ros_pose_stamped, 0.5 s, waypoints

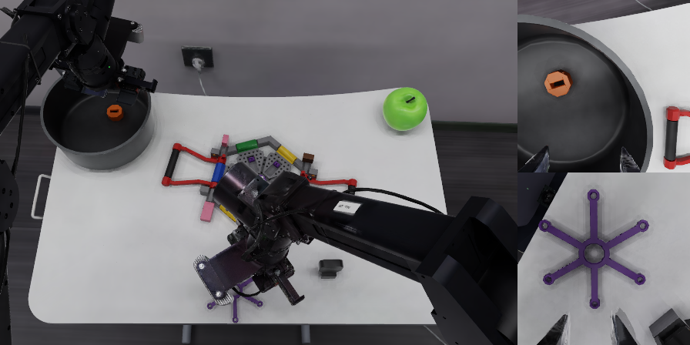R 212 -18 63, -12 18 -98, 84 54 0, 27. L 497 216 120, 18 -5 -98, -27 -96 0, 42. Camera 19 -13 841, 42 -2 -91, 0 -100 2
right_pose: {position: {x: 0.2123, y: -0.0182, z: 0.0631}, orientation: {x: -0.477, y: -0.872, z: -0.050, w: 0.096}}
right_gripper: {position: 0.0270}
left_pose: {position: {x: 0.4973, y: 0.2161, z: 0.1200}, orientation: {x: 0.986, y: -0.136, z: 0.093, w: 0.014}}
left_gripper: {position: 0.0419}

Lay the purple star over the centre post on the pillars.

right_pose: {position: {x: 0.2124, y: -0.0182, z: 0.0633}, orientation: {x: -0.477, y: -0.873, z: -0.050, w: 0.095}}
right_gripper: {position: 0.0256}
left_pose: {position: {x: 0.5094, y: 0.2566, z: 0.1021}, orientation: {x: 0.993, y: 0.035, z: 0.106, w: 0.031}}
left_gripper: {position: 0.0422}
